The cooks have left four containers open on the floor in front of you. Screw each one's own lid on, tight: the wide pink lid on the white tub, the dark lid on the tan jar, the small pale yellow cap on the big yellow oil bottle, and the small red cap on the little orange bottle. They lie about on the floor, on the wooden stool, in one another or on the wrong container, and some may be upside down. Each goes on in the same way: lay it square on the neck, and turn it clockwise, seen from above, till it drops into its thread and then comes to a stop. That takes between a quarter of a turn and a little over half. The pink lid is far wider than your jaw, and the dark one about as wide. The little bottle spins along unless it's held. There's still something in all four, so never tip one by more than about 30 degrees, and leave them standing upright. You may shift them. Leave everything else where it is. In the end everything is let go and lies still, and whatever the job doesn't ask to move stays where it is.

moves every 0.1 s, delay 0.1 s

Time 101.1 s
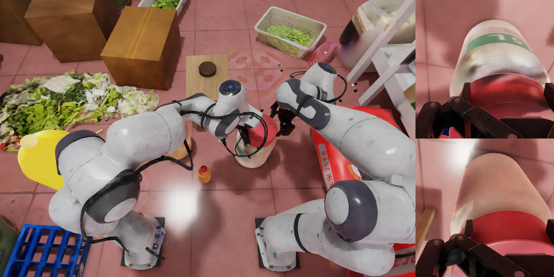C562 R569715374471596494514498401088e584608266 L537714369525597504487499599089e440610289

R495495484502526498500 L505497515499525498500
R494495484502526498500 L506498515499525498500
R493495485502526498500 L507498514499525498500
R492496485502526498500 L508498514498525498500
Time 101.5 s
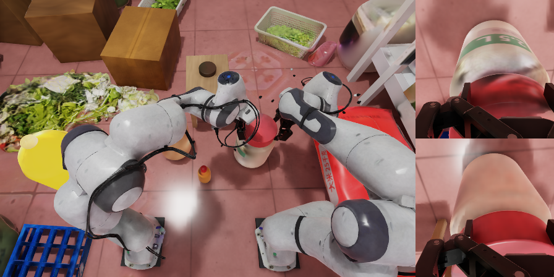C562 R570715369471596501488498401088e584609257 L537714373525597498513499599089e441612294

R492496486502526498500 L509499513498525497500
R490497486502526498500 L510499513498525497500
R490497487503526498500 L510500512498525497500
R489497488503526498500 L511500511498525498500
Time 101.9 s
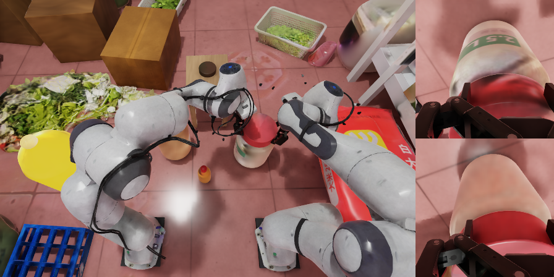C562 R569715365473596508463497407088e583611248 L538714377524597491538499593089e443614300

R488498488503526498500 L512501511498525498500
R487498489503525499500 L512501510498525499500
R487498490503525499500 L513501509498525500500
R486499491503525499500 L513502508498525500500
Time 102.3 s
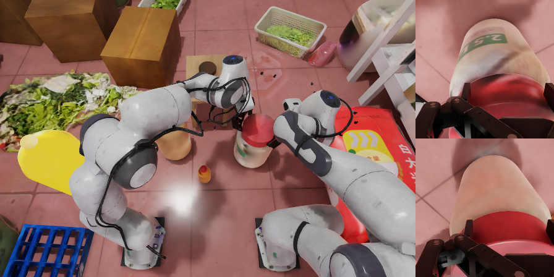C562 R566715362477596514440498420088e581613240 L540714381522596485561499580089e446618307

R486499492503523499500 L513502507498523500500
R488499495503518499500 L511502504498517500500
R488499496503516500500 L511502503498516500500
R488499497503516500500 L511502502499516500500
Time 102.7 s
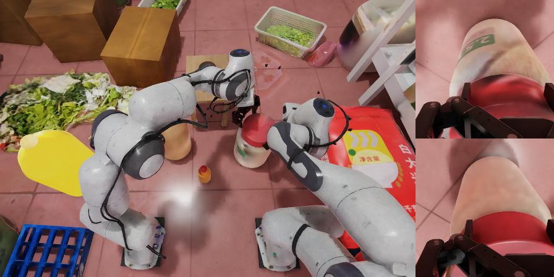C562 R564715359482597519424499435088e577616233 L543714383518596480576500565089e448622313

R488499497503515500500e485508484 L511502502499516500500
R489499498503514500500e485508486 L510502501499515500500
R490500498503513500500 L510503501499514500500
R491499500502509500500 L508503499499509500500
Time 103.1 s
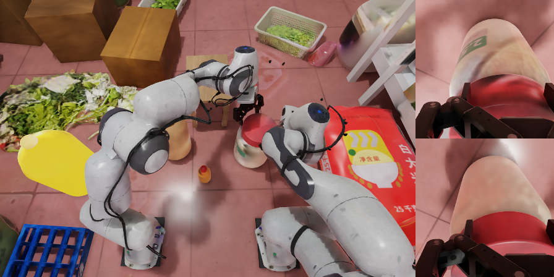C562 R562715358485596521416499446088e574618230 L545714385515596478584500554089e450625316

R493499501502505500500 L506502498499505500500
R495499502 L505502497
R495499502 L504502497
R495499503 L504502497
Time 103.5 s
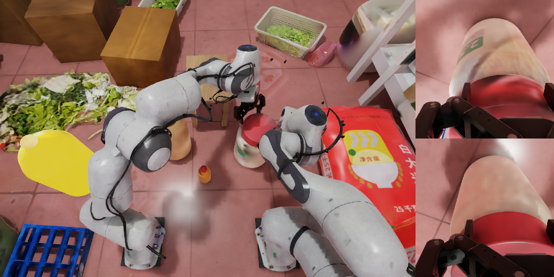C562 R562715357486596523413499451088e573619228 L545714385514596476587500550089e451627318

R495499502 L504502497
R495499503 L504502497
R495499503 L504502497
R495499503 L504502497
R495499503 L504502497
R495499502 L504502497
R495499503 L504502497
R495499503 L504502497
R498498498 L501501501
R501497494 L499499505
R506494485 L494497514
R511492477 L489494522
R517490479502495499500 L483493521500496501500
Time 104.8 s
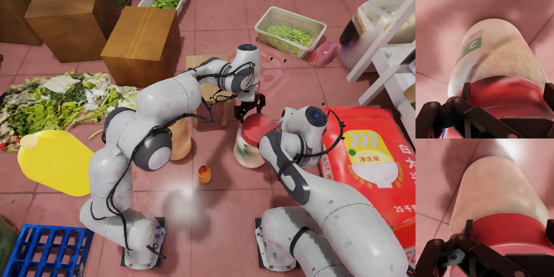C562 R561716355485596522413498451088e573620226 L546714387515596476587499550088e451627319

R522488484502490499500 L476493517500492501500
R526489495502483499500 L472495506499484502500
R528492504502478498500 L471495495499478502500
R528494511501475497500 L471495485500474502500
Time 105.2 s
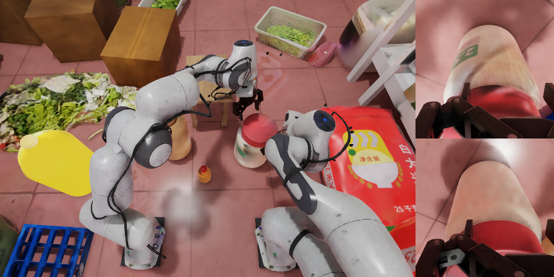C562 R564714352482596523418498442088e574623222 L544714391517596477582499557088e450628320

R526495516500473497500 L468494478501473502500
R522496521498472497500 L465493475501472503500
R521497524497472496500 L463493474501471503500
R520499526496472496500 L465493474501470502500
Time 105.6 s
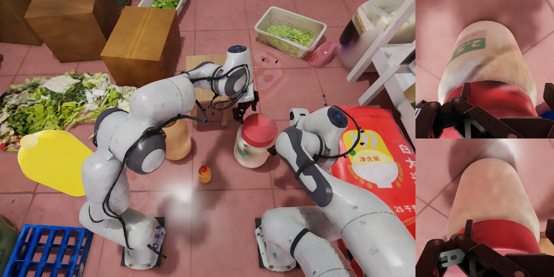C562 R568713355475595521438501421088e579620227 L542714387522596482563500578088e447622313

R520499527496472495500 L469494473501470501500
R517500525496476495500 L476494474501474501500
R514500523497479495500 L482494476500477501500
R507499519497486496500 L491494480501484500500
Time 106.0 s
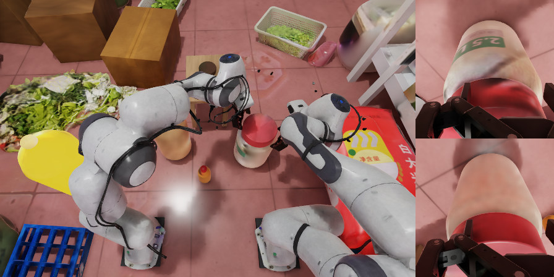C562 R569713362471595514459501409088e583614238 L538713381525596488542501591088e444616305

R502499515497491496500 L499495484501490500500
R498499510497494496500 L503495489501494499500
R495499507498495497500 L506494492501495499500
R495499503498497497500 L506494496501496499500
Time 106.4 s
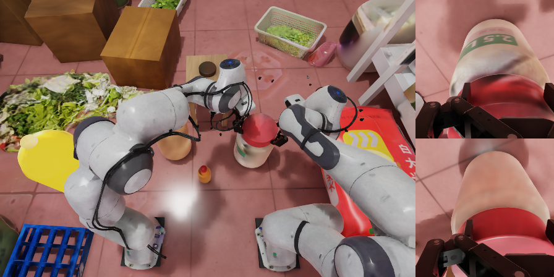C562 R569713365472595512463501407088e584612244 L538714377524596488538502593089e443615302

R495500501498499497500 L505494498501498498500
R494500497498505498500 L507495502501505498500
R493501494498512498500 L508496505501511498500
R491502491498519498500 L510497508501518498500
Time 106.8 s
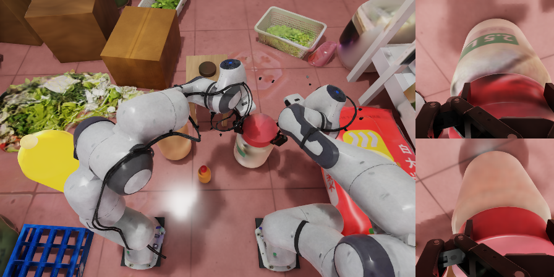C562 R568713365473595511460499408088e583612244 L539713378524596488541501591089e443615303

R490502490500523498500 L511498509500522499500
R489502490501525498500 L513499510500524499500
R488503490502525498500 L513500509499525500500
R487503491502526498500 L514501509499525500500
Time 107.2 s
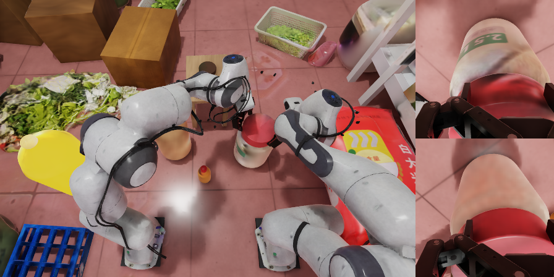C562 R566713362477596514440498420088e580614239 L541714381522596484561500580089e445618308

R487504492503524499500 L514501507499523500500
R489504495503518499500 L512502504499518500500
R490504496503516500500 L511502503499516500500
R490505497502516500500 L511502503499516500500
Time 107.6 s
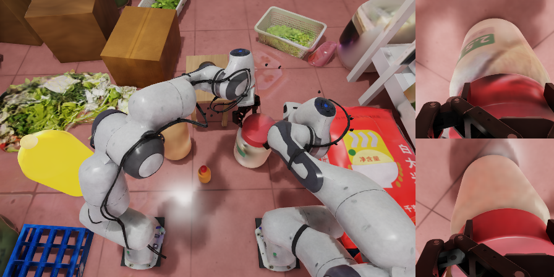C562 R564714359482596520424499435088e577617232 L543714383518596480576500565089e448622314

R490505497502516500500 L511503502499516500500
R490505498502515499500 L511503502499515500500
R491505498502513499500 L510504501499514500500
R493505500502509499500 L508503500499509500500
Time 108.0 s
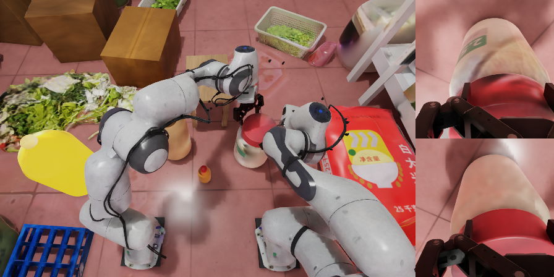C562 R562714358485596522415499447089e575618229 L545714385515596477585500553089e450625317

R494505501501505499500 L506503498500505500500
R496505502 L505503498
R496505502 L504503497
R496505502 L504503497
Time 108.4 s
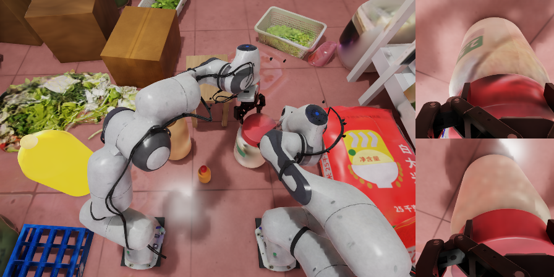C562 R562714357486596523413499450088e574619227 L545714385514596476587500550089e451627319

R496505502 L504503497
R496505502 L504503497
R496505502 L504503497
R496505502 L504503497
R496505502 L504503497
R496505502 L504503497
R496505502 L504503497
R496505502 L504503497
R499503498 L502502501
R502502493 L499500506
R507499485 L494498515
R512497476 L489495523
R517494478501495500500 L483494521500496501500
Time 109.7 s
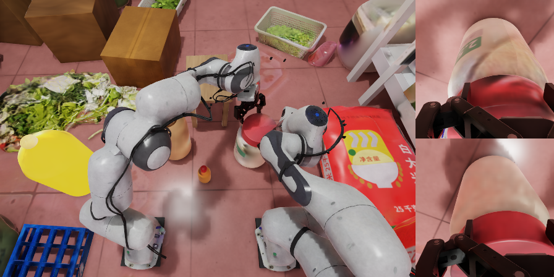C562 R562715356486596522413499451088e574620226 L546714386515596476587499550088e451627319

R522490484502490500500 L476494516500491502500
R525489496503483499500 L471495505499484503500
R527492506502478498500 L470495494499478503500
R527494512501475497500 L470495485500474502500
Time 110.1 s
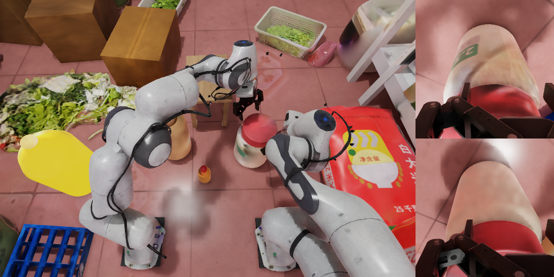C562 R564714352481596523420498440088e576623222 L545714391518596477581499559088e450627320

R525495517500473497500 L468495478501472502500
R522496522498472497500 L466494475501471503500
R520498525497472497500 L464494473501471503500
R516499525496475496500 L470494474501473502500
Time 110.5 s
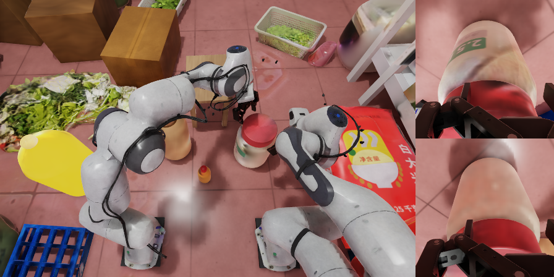C562 R568713356475595520439501421088e580620228 L542714387522596482562500578088e447622314

R514500525496478495500 L477494475501477501500
R508500521497485495500 L487494478501483501500
R503499518497491495500 L495494481501489500500
R500499514498495496500 L501494485501493500500
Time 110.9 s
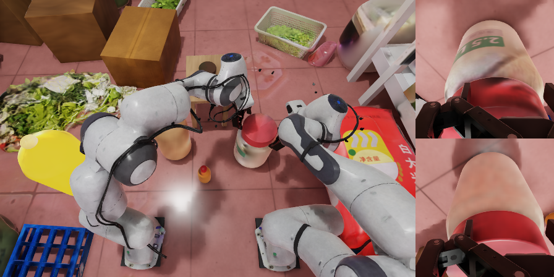C562 R568713361473595515452500413088e583615237 L539714381523596486549501587088e444617307

R496498511498495497500 L505495488501495499500
R496499507498497497500 L505494492501497499500
R496500504498499497500 L505494494501498499500
R494501500499505497500 L507495498501505499500
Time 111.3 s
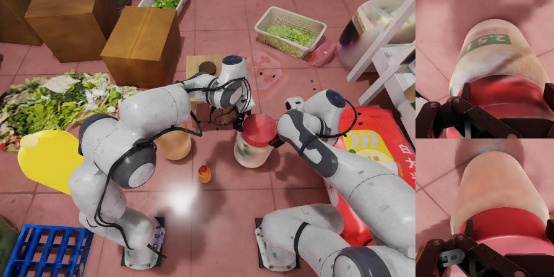C562 R568713363473595514452500412088e583613240 L539714380523596486549502587089e444617306

R492502497499512497500 L509496502501511499500
R491503493499518497500 L511497505501518499500
R489503492500522498500 L512500507500522499500
R488504491501524498500 L513501508499524500500
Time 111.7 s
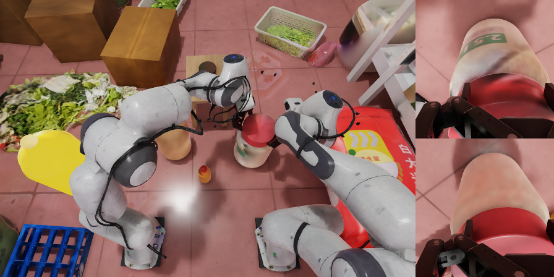C562 R566713362477596515440498420088e581614238 L541713381522596484561499580088e445618308

R488504492502524498500 L513502507499523500500
R490504495502518499500 L511502504499518500500
R490505496503517499500 L511502503499516500500
R490505497502516500500 L511503502499516500500
